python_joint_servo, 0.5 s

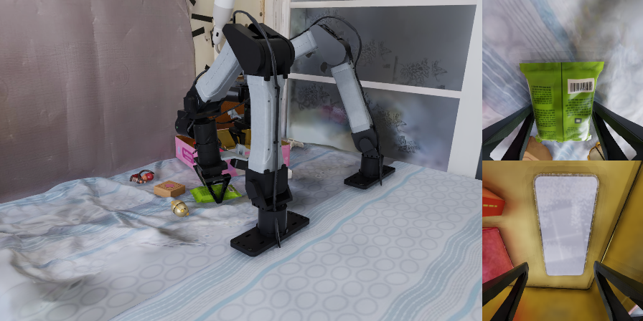R joints 21 113 85 -59 0 31, 353 -98 57, 3 1 -100, -19 -98 -1, 95. L joints -7 91 49 -51 5 110, 230 186 24, -6 -8 -99, -89 45 2, 82. Camera -494 851 455, 65 -69 -33, -73 -69 0
right.servo_j([0.358, 1.976, 1.480, -1.038, 0.005, 0.547])
right.gripper.move(0.095)
left.servo_j([-0.121, 1.593, 0.853, -0.886, 0.090, 1.922])
left.gripper.move(0.082)

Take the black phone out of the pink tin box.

right.servo_j([0.362, 2.030, 1.436, -0.995, 0.008, 0.560])
right.gripper.move(0.091)
left.gripper.move(0.075)
